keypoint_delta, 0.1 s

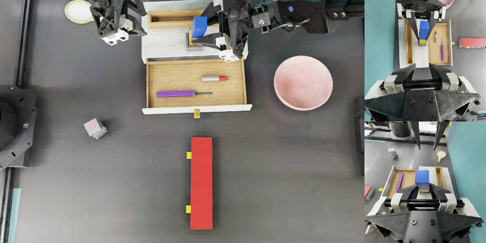R 8 709 377, -88 47 0, -2 -5 100, 26. L -108 656 378, 51 86 1, 2 0 -100, 43. Camera 804, -3 97 24, 100 4 0

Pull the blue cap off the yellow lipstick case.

R488489507515520501514525480 L500500500500500495500500504
